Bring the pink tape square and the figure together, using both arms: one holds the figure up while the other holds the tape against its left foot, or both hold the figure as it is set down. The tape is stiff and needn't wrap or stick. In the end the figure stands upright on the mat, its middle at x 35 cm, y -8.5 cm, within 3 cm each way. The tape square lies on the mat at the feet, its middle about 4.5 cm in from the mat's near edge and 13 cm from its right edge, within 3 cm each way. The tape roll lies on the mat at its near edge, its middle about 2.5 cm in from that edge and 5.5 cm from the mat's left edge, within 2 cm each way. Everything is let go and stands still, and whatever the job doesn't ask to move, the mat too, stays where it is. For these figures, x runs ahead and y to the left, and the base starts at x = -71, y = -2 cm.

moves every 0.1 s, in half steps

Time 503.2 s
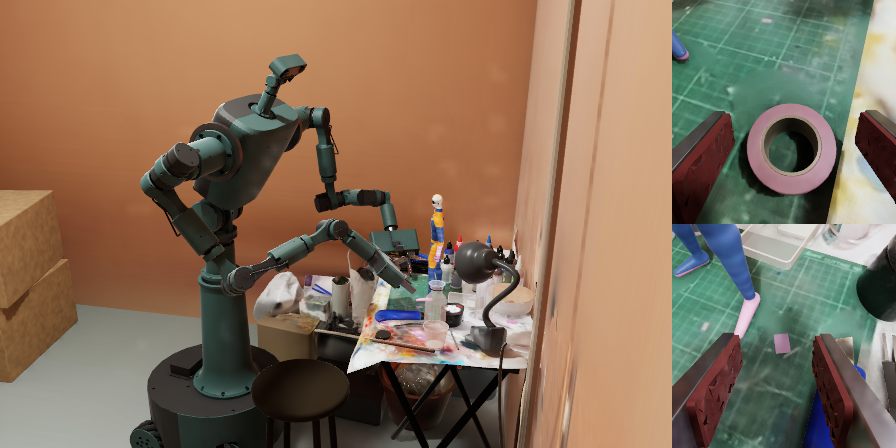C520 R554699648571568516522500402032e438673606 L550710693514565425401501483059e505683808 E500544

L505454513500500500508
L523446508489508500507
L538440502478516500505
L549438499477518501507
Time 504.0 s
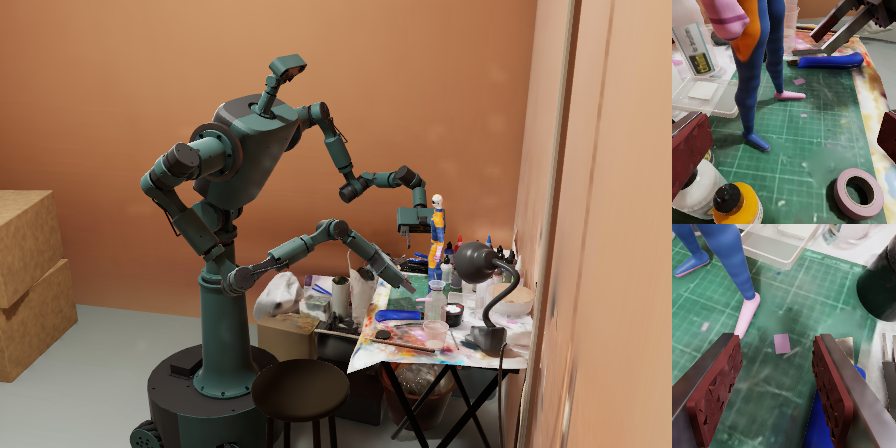C520 R554699648571568516522500402032e438673606 L568685694494541409400499506079e526669814 E500544

L559432495474518504506
L548444495479516502505
L535460496485510500500
L516476498491506499500
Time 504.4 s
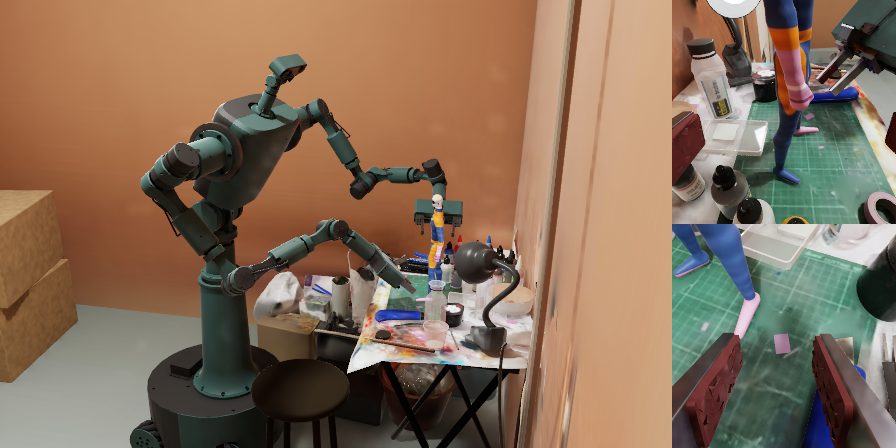C520 R554699648571568516522500402032e438673606 L577675693484528405401500517085e532663807 E500544

L503492497
hold
hold
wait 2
R503504501 L496494491
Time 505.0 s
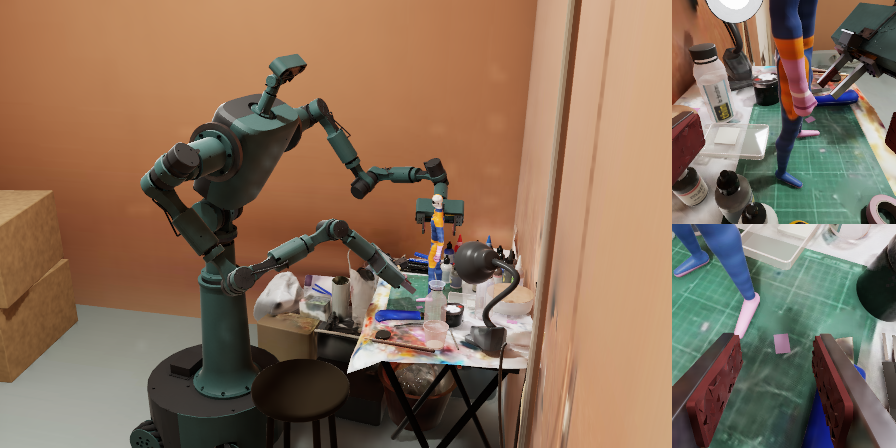C520 R554700648571568516522500402032e438673606 L578674693484527405401500517085e533662806 E500544

R504508500 L492488482
R504506500 L494488485
R504506500 L494490485
R505508502 L493488479
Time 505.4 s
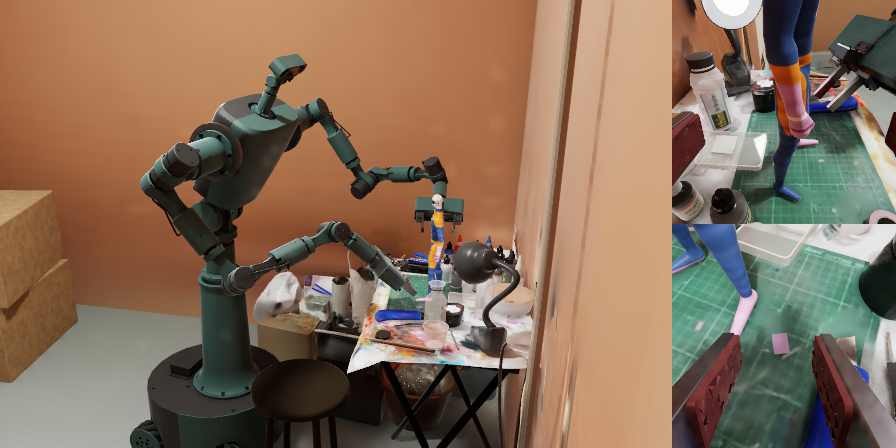C520 R554702648571568516521500402032e438673607 L576671689484527405401500517085e533662804 E500544

R507508501 L491486478
R507508501 L491484478500498500500
R504506500 L496490484
R504506500499502498500 L496490484
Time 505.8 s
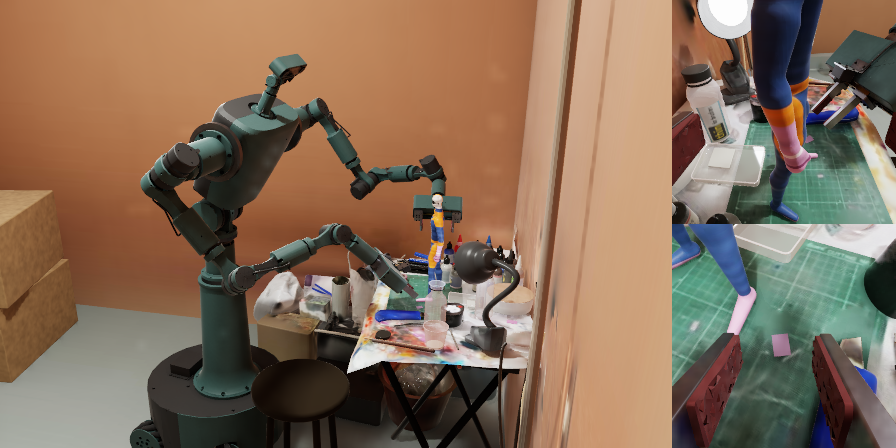C520 R556703648571568516521500402032e439673607 L575668685484527405401500516085e533662802 E500544

R507510501 L496486480e496502476
R508510503e506494493 L495484478e496502474
R507510501e507494491 L495486478
R506508500500500500495 L496486480498500501494
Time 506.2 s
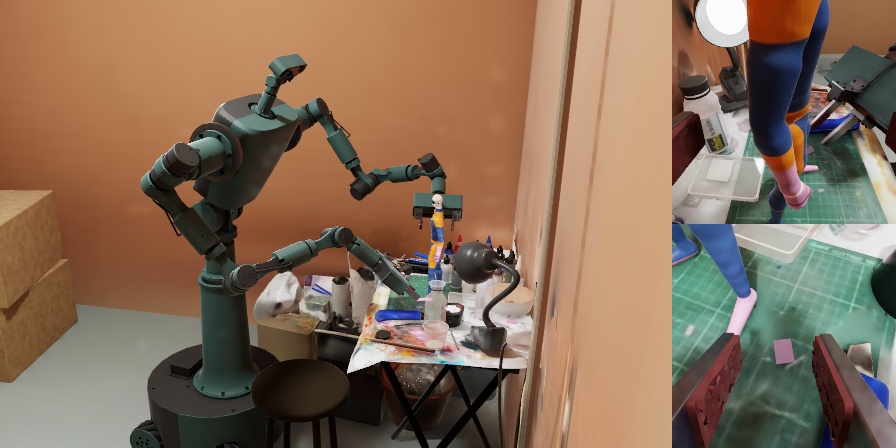C520 R557705649572568515521500402031e440673607 L574665681484527405401500516084e533662798 E500544

R506508500500500500495 L496486480500500500494
R507508501 L496488480
R505508502 L497488482
R503506501 L499492487
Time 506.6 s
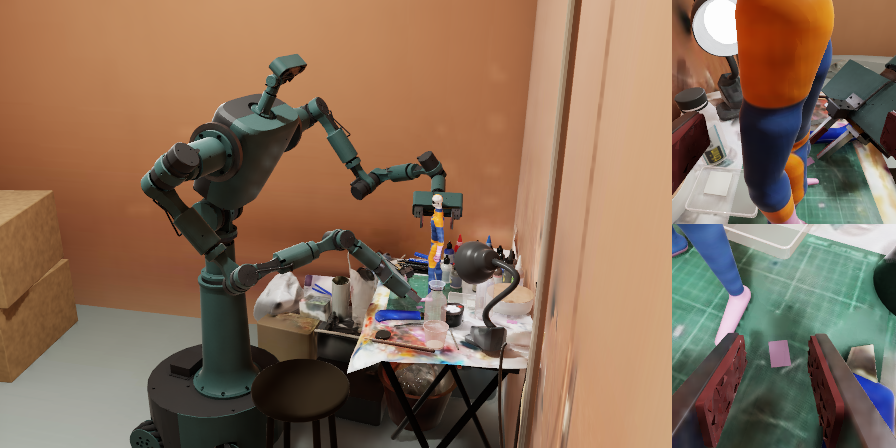C520 R558707649572568515521500402028e440672608 L573663677484527405401500516080e534661795 E500544

R504506500 L500492489500500500494e493504479
R504508500 L499492487500500500494e493504477
R504506500 L496492486
R504506500 L497492488
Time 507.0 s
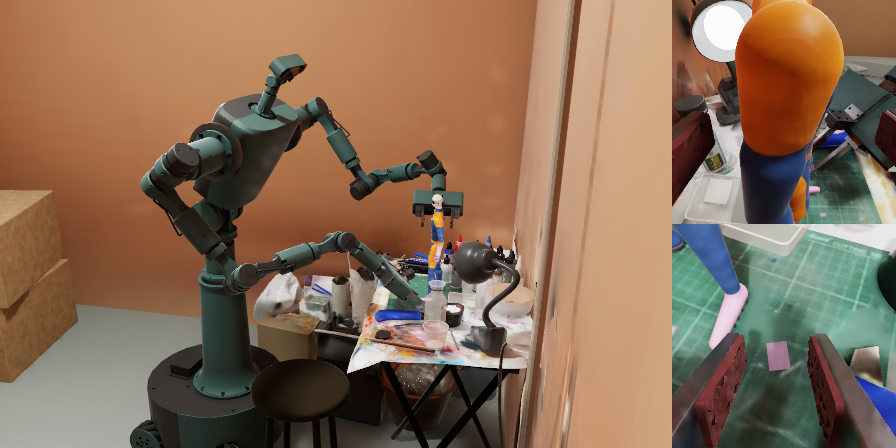C520 R559709649572568515521500402028e440672608 L573661674484527405401501516075e533661792 E500544

R503506503 L498492490
R503506501 L499494492
L500498494
R503504501 L500496494500500500494e491504484
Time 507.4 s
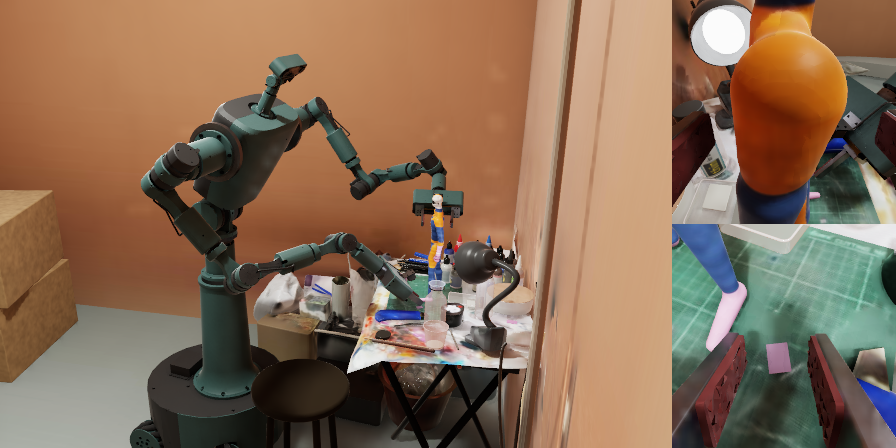C520 R560710649572568515521500402028e441672609 L572660673484527405401501516074e534660790 E500544

R503506501 L500496494500500500494e490504482
R503506501 L498496494498500501494
R503506501 L498496494
R501504502 L500498494
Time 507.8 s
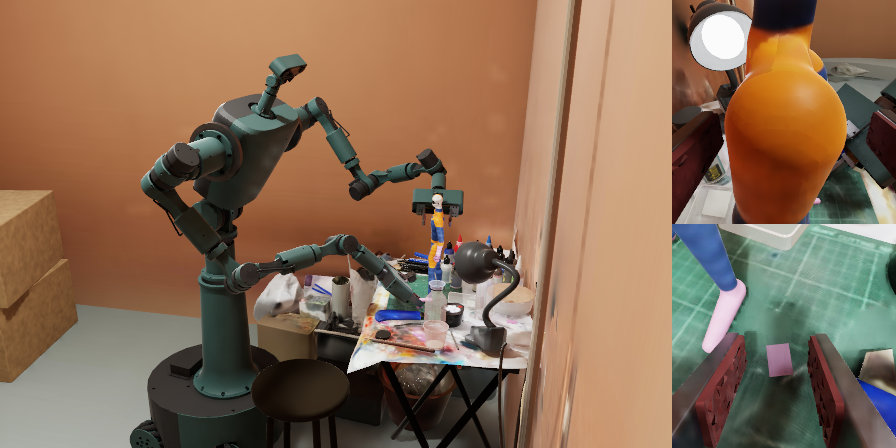C520 R560711649572568515521500402028e441672609 L572659671484526405401501516067e533661788 E500544

R500504500 L500498496
R502504499 L498496496
R502504499 L498496496
R503504501 L500498496
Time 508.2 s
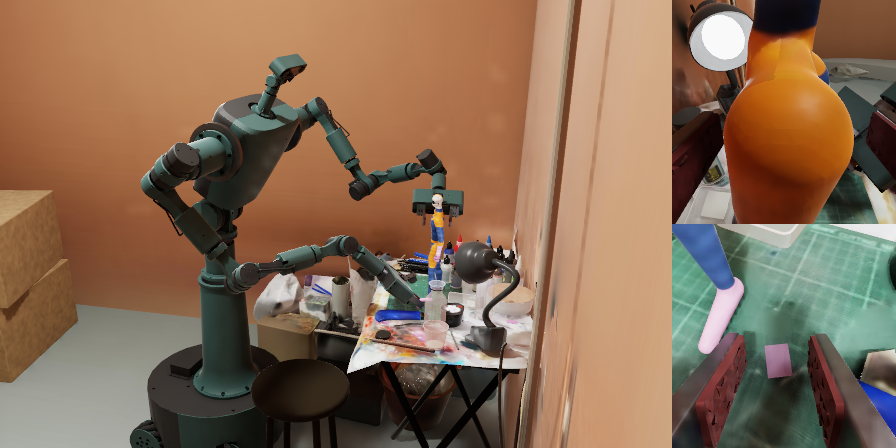C520 R560712649572568515521500402028e441672609 L572658671484526405401500516067e532661787 E500544

Le493502483
R500502500 L499498498501500502495e491504484
R500504500 L498498496501500502495
L500498494
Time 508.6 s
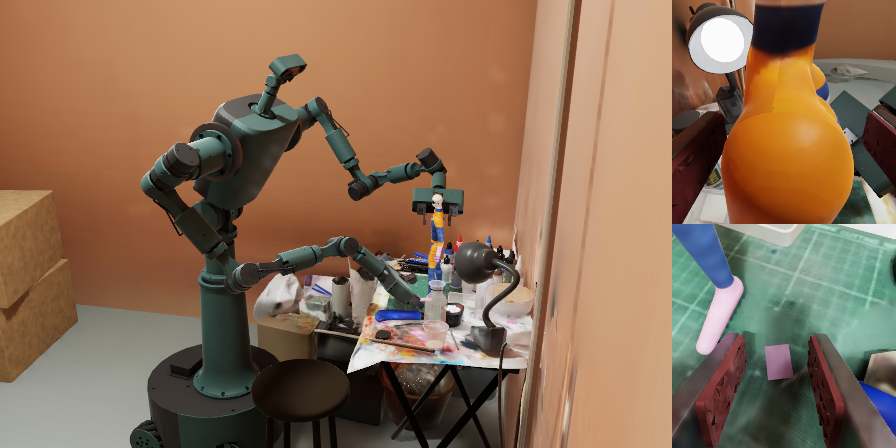C520 R561712649572568515521500402028e441672610 L572658670484526405401500516063e532661785 E500544

R502504499 L500498496
R503504501 L498498496
R501504502 L498498496
hold
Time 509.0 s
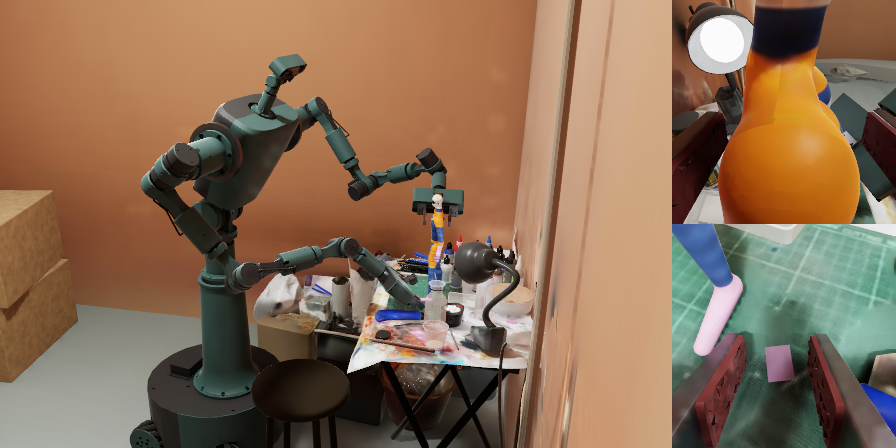C520 R561713649572568515521500402028e441672610 L572658669484527405401500516063e532660784 E500544

Le494502490
Le494502490
hold
hold
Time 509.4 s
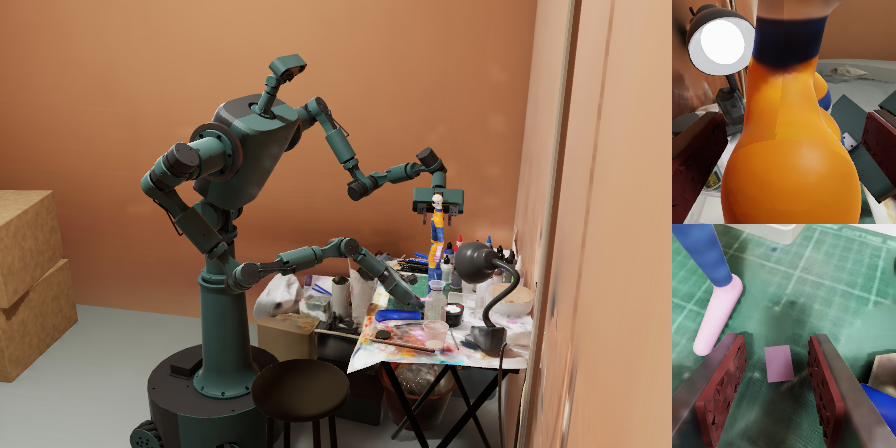C520 R561713649572568515521500402028e441672610 L572657669484526405401500516063e531661783 E500544

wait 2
R502500499 L504500498
L504500498
L504500500
L504498500
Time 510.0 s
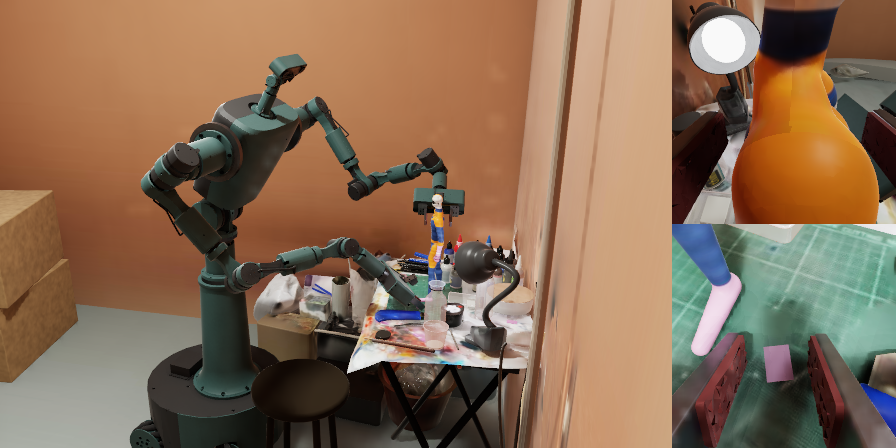C520 R561713649572568515521500402028e441672610 L573658669484527405401500516063e531660783 E500544

R502502499 L502500499499500498494
R502504499 L500500500499500498494
R500506500 L500500500500500500494
R500506500 L500500500501500502495e493502488
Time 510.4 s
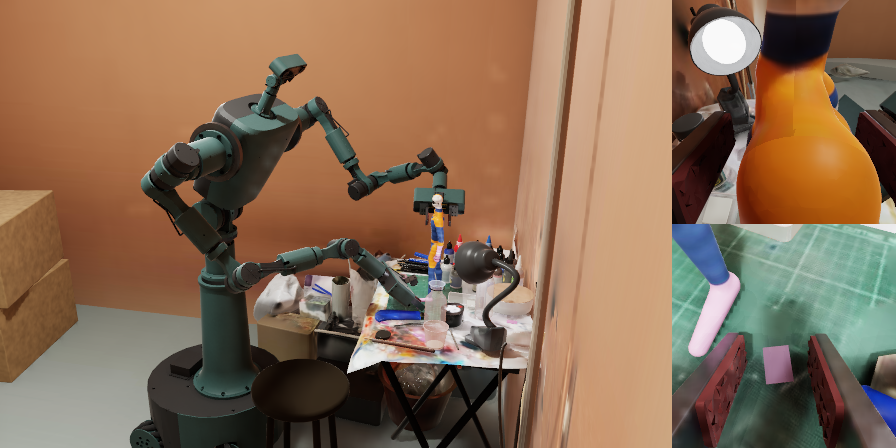C520 R561714649572568515521500402028e441672610 L573657669484527405401500516055e531660783 E500544

R500506500 Le492502486
hold
R502502499
R500506500
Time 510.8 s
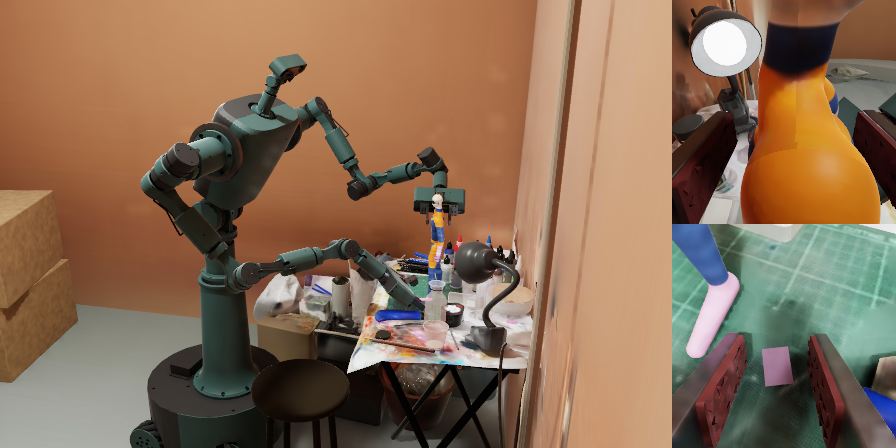C520 R562714649572568515521500402028e441672610 L573657669484526405401500516054e531660781 E500544

R500506500
R500500500
hold
hold
